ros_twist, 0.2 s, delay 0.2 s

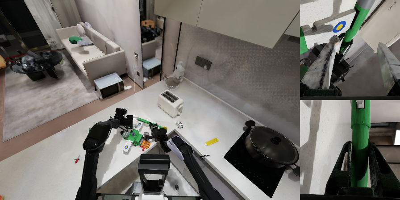R 538 28 77, 85 51 -10, 16 -6 99, 21. L 516 139 130, 49 -57 -65, 79 -2 61, 56. Camera -50 2 966, 70 3 -72, 4 -100 0

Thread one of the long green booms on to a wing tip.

right_twist: {linear: {x: -0.012, y: 0.002, z: 0.003}, angular: {x: 0.00, y: 0.05, z: -0.04}}
right_gripper: {position: 0.008}
left_twist: {linear: {x: 0.000, y: 0.000, z: 0.000}, angular: {x: 0.00, y: 0.00, z: 0.00}}
left_gripper: {position: 0.056}
